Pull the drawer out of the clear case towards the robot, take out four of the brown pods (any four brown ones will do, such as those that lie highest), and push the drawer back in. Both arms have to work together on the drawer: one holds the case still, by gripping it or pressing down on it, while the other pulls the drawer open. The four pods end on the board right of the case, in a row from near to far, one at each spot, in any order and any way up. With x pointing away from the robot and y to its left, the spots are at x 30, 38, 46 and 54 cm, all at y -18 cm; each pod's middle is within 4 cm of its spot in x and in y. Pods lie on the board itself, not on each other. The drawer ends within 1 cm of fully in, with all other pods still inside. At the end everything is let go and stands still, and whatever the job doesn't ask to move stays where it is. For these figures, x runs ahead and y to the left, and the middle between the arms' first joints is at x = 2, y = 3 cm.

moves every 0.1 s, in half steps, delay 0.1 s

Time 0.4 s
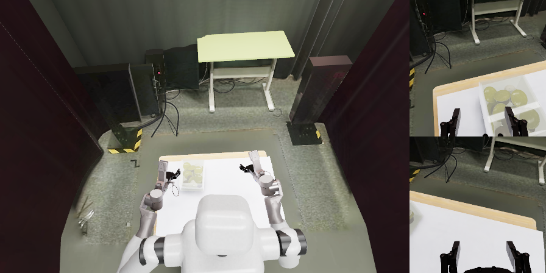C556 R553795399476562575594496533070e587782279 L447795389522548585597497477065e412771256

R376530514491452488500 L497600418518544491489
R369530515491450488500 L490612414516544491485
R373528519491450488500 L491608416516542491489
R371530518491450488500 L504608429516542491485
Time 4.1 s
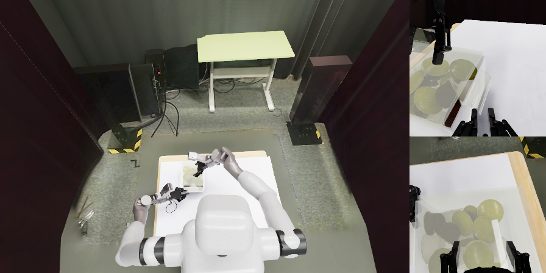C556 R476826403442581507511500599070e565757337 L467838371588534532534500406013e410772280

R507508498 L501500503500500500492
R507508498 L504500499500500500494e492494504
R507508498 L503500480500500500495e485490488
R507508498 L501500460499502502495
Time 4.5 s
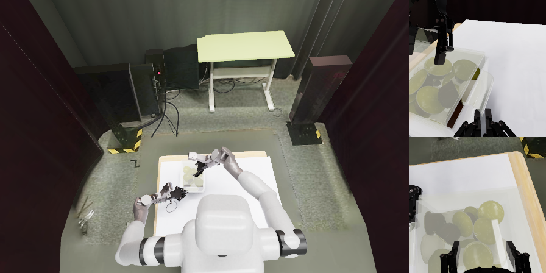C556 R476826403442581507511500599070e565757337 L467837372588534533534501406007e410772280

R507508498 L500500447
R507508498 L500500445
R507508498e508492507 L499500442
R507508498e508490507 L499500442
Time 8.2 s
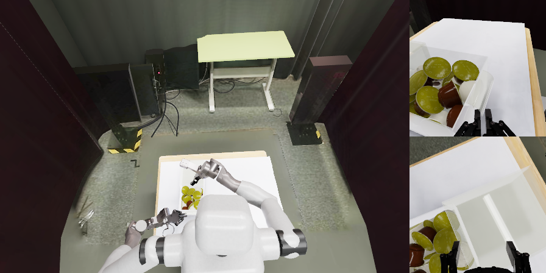C556 R475821386463590522541495591070e568764331 L466837336589534531532500405007e399760256

R528512402499550460500e464480517
R532518378498556453495e437506493
R539520355494562445495e426428548
R540520351492558444500e417384573
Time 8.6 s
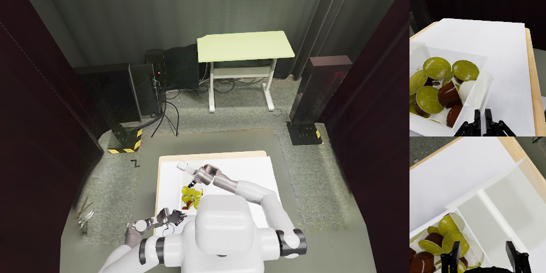C556 R473821381471591529556492582068e566759335 L466837336589534531532500405007e399760256

R561520363492554440500e408356580
R585522396493546440500e426376565
R595520434498534446500e446406545
R580510471501520460500e467440527
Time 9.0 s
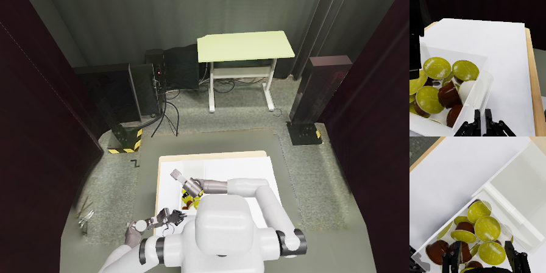C556 R472823364491596527570487570066e557748342 L466837336589534531532500405007e399760256

R529498502505504487500
R507498505
R505500498
R505500498
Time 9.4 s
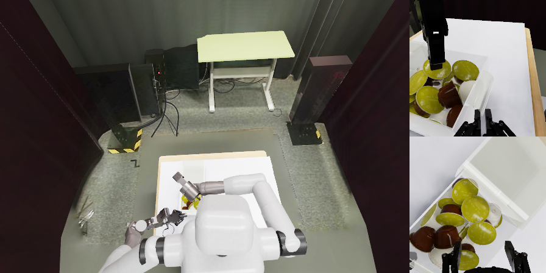C556 R479823363503596529572478566066e554742345 L466837336589534531532500405007e399760256

R505500498
R505500498
hold
hold
hold
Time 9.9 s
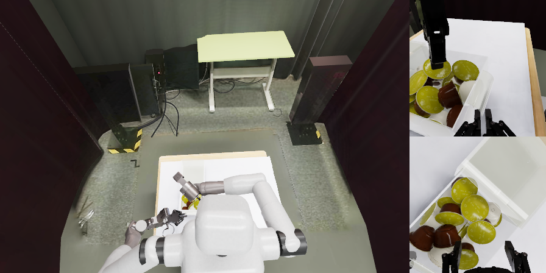C556 R479823362503596528572478566066e554742345 L466837336589534531532500405007e399760256

hold
R502520505
R502538511498498499500
R503544510
R502538507e488498498
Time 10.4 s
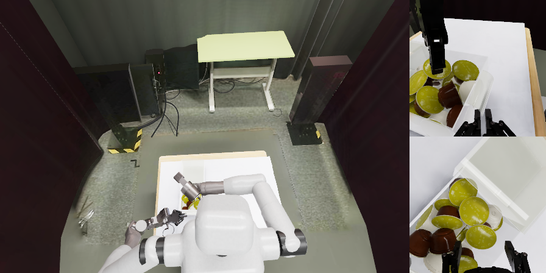C556 R479828364503596528572478566066e554743344 L466837336589534531532500405007e399760256

R501534504e489496500
R502526511
R501524509
R501526504
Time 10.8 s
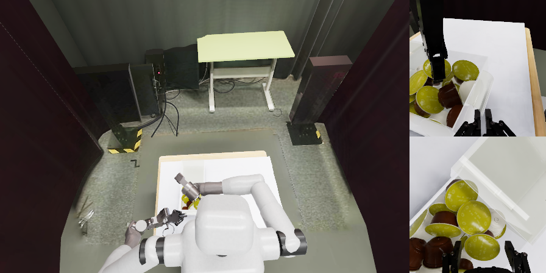C556 R480833366503596528571478567066e552743344 L466837336589534531532500405007e399760256

R500516500
R501506498
R499502497498500499494
R499502497498500499494
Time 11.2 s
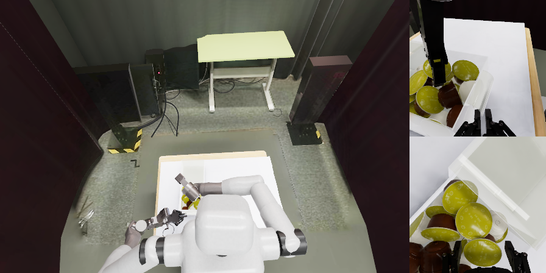C556 R480836366504596528571478566065e551744343 L466837336589534531532500405007e399760256

R498502499500500500488
R498500499500500500488
R498500499500500500488
R500500500500500500488
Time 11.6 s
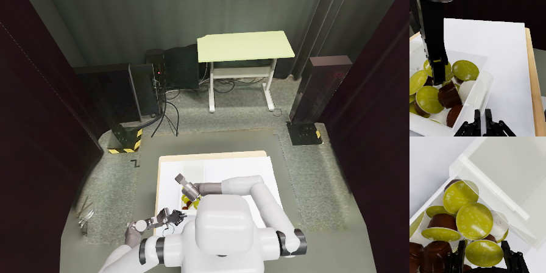C556 R480837366504596528571478567055e551744343 L466837336589534530532500405007e399760256

R500500500500500500494
R500500500500500500494
R504482501500500500494
R506462500500500500504
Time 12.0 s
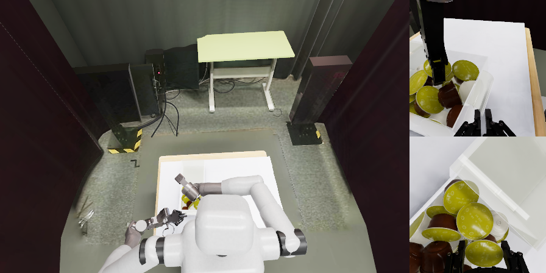C556 R480836366504596527571478567054e551744343 L466837336589534530532500405007e399760256

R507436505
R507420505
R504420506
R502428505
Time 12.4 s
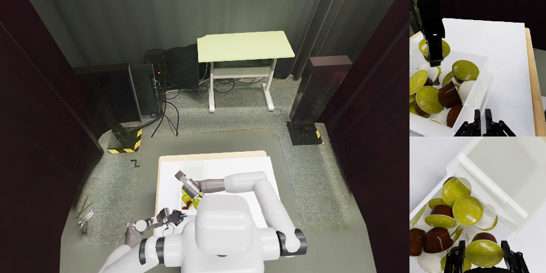C556 R482824365504596527572478566054e555739346 L466837336589534530532500405007e399760256

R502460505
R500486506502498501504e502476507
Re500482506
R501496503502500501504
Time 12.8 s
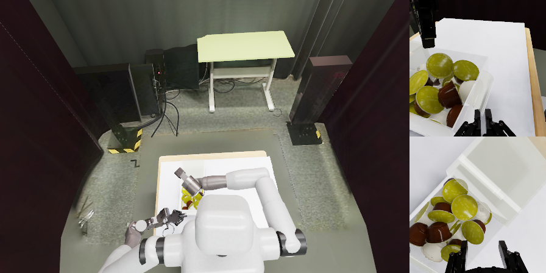C556 R482817366504596527571478567046e556735348 L466837336589534530532500405007e399760256

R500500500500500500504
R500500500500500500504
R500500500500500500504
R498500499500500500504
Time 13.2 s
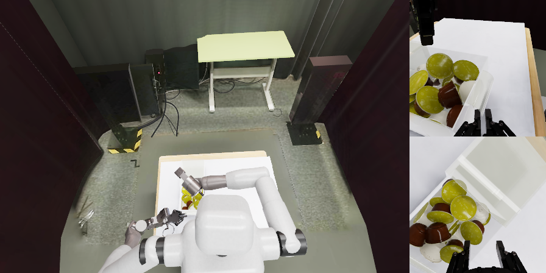C556 R482817366504596528571478567038e556734348 L466837336589534530532500405007e399760256

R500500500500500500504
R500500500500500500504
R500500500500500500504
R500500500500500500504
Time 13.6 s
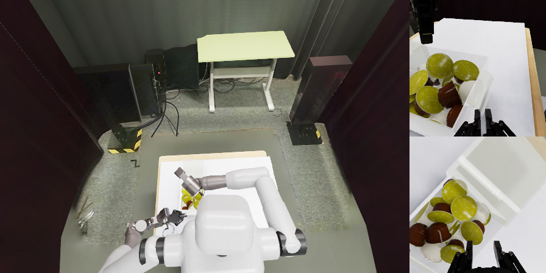C556 R482817366504596528571478567030e556734348 L466837336589534530532500405007e399760256

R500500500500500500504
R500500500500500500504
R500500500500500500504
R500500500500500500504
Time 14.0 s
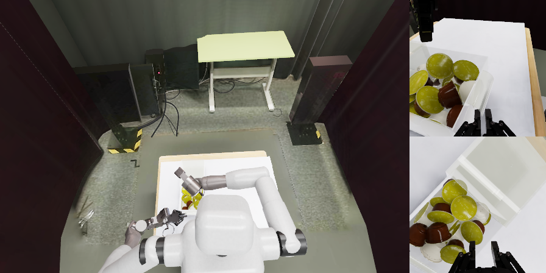C556 R482817366504596528571478567023e556734348 L466837336589534530532500405007e399760256

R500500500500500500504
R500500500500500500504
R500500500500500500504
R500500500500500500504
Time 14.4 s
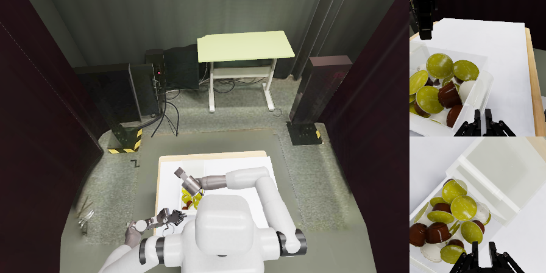C556 R482817366504596528571478567016e556734348 L466837336589534530532500405007e399760256

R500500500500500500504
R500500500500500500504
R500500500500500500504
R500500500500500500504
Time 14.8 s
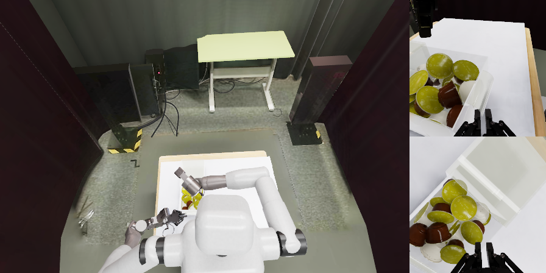C556 R482817366504596528571478567007e556734348 L466837336589534530532500405007e399760256

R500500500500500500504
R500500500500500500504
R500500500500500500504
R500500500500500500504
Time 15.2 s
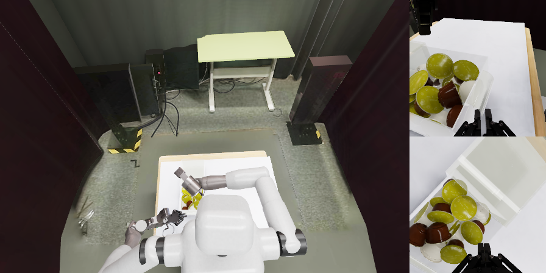C556 R482817366504596528571478567000e556734348 L466837336589534530532500405007e399760256

hold
R499504497500500500514
R498506495500498500509
R496512492501498498520
R495514490501498496514e483490500
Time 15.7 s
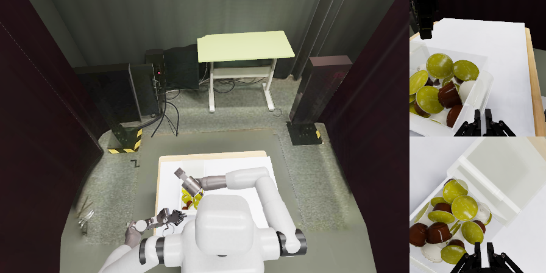C556 R482818366504596528571478567011e556734348 L466837336589534530532500405007e399760256

R495516490501496496524e481490500
R496514494501494496517
R496514494501496496524
R494516492501496496517
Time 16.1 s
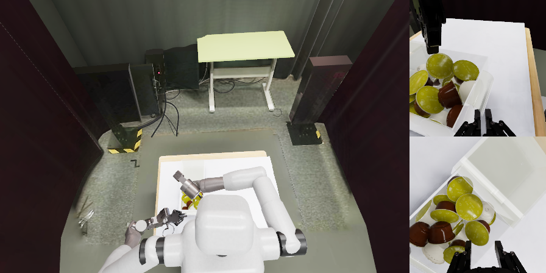C556 R481821364505596528569476569038e553733348 L466837336589534530532500405007e399760256

R494514492501498498518
R496512492501498498511
R498506495501498498506
R499504497
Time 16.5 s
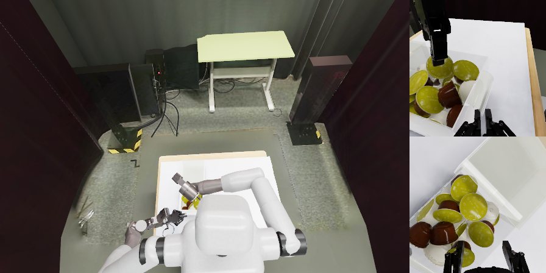C556 R480823362506596529567475570059e551734347 L466837336589534530532500405007e399760256

R502522507
R504542512
R505546510
R504542508
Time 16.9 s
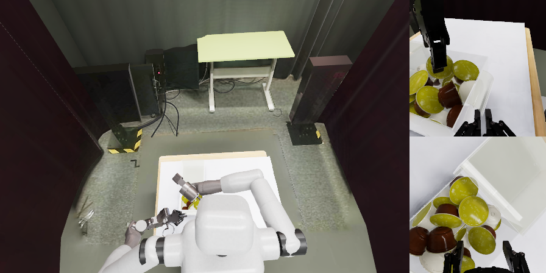C556 R480828364506595529567474570060e550736346 L466837336589534530532500405007e399760256

R504536508
R504530506
R502528505e502526488
R502528505e502528488
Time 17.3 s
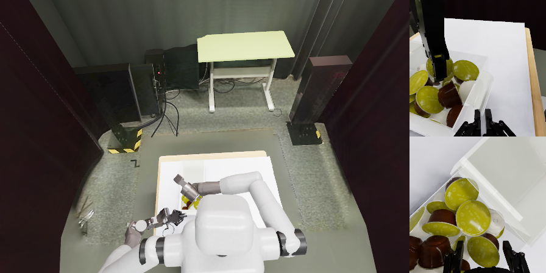C556 R480835366506595530567474570060e549739345 L466837336589534530532500405007e399760256

R503518499
R503506499
R500502500500500500494
R500502500500500500494
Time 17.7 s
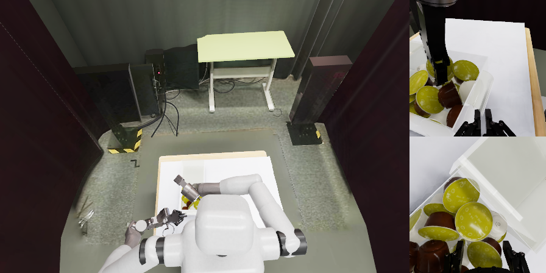C556 R481837367506595529567474570059e549742343 L466837336589534530532500405007e399760256

R500500500500500500488
R500500500500500500488
R500500500500500500488
R500500500500500500488
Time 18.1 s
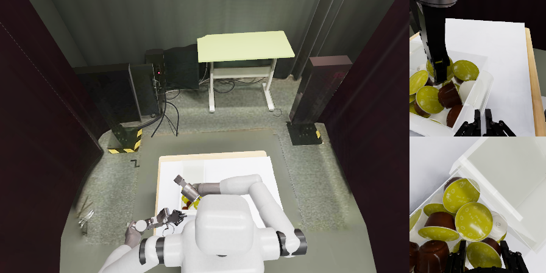C556 R481837367506595529567474570051e549743343 L466837336589534530532500405007e399760256

R500500500500500500494
R500500500500500500494
R497482501500500500494
R494464500500500500504
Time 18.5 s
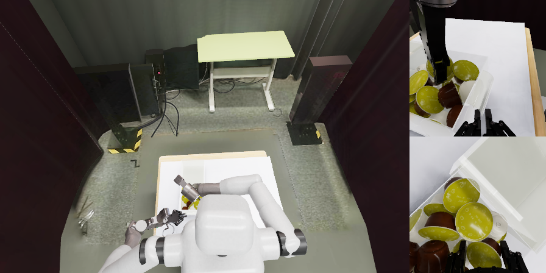C556 R481837366507595529567474570051e549742344 L466837336589534530532500405007e399760256

R495438502
R503422503
R504422506
R504430506
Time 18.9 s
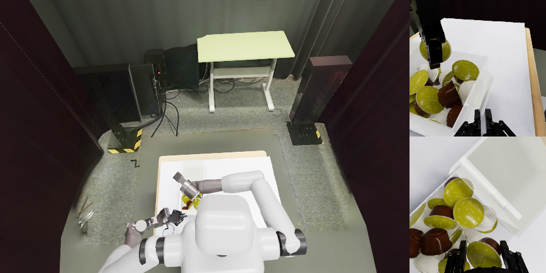C556 R481825366507596529567474570051e551738346 L466837336589534530532500405007e399760256

R501460503
R499486504
hold
hold
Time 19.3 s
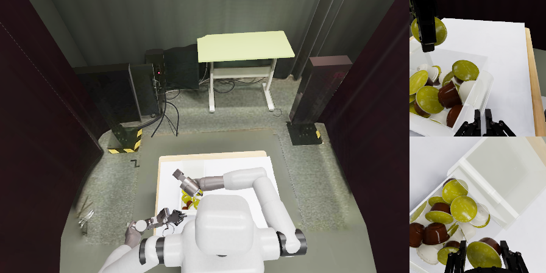C556 R481818367506595529567474570051e555734348 L466837336589534530532500405007e399760256

hold
R521498507497504503500
R541500515495506507500
R572500530496510511500
R590498534493512514500e611478510
R612498544490514518500e634476499
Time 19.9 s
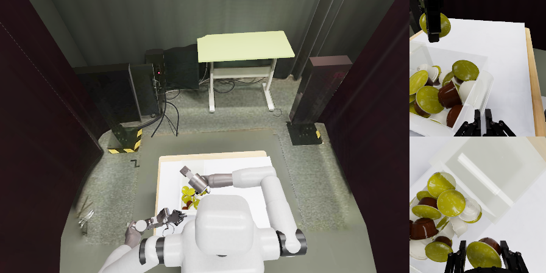C556 R489819369502597526570480568051e563733349 L466837336589534530532500405007e399760256

R624498550491516518500
R629506554491518520500
R624512557488518521500
R618528567486522521500
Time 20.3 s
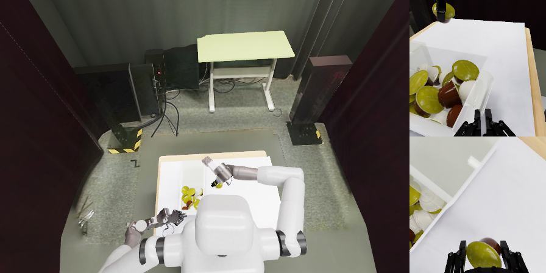C556 R515819380488598518579498561051e593730345 L466837336589534530532500405007e399760256

R611540575488524523500e571518455
R606550580488524523500e547522463
R602556578485524524500
R597556579486522523500
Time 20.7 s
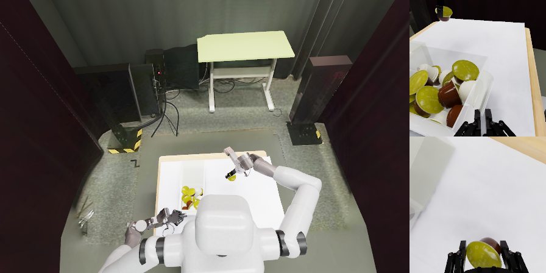C556 R533826393475596512585516550051e607732338 L466837336589534530532500405007e399760256

R599558580486522521500
R574568560490518516500
R555576543493512508500
R524572517494504504500
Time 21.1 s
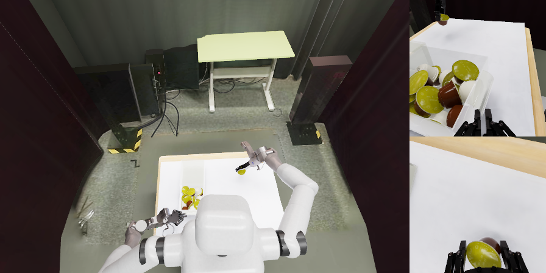C556 R551839409459591508587536535051e602737339 L466837336589534530532500405007e399760256

R514564507
R503538499499502497515
R501516496501502498515
R500502500500500500511
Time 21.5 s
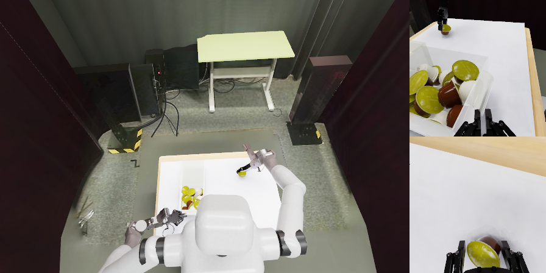C556 R554849411459591507587537533058e593743341 L466837336589534530532500405007e399760256

hold
hold
hold
hold
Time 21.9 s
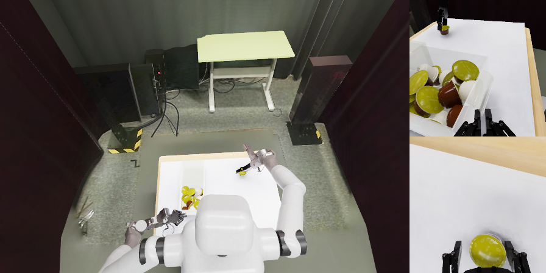C556 R554849411459591507587537532065e593742341 L466837336589534530532500405007e399760256

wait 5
R504476499
R511452498
R510424497504500501500
R503412491
R459428460508490503500
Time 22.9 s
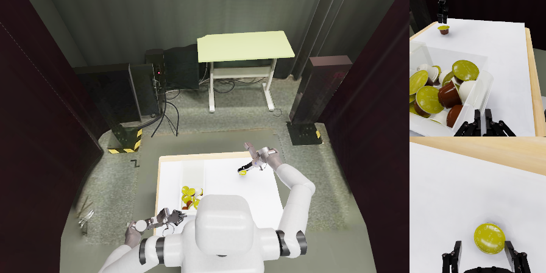C556 R556839409460591507587536533065e602737339 L466837336589534530532500405007e399760256

R422448432513484500500
R394462410513482500500
R393468407513482500500e528518468
R392472404512482502500e515528476
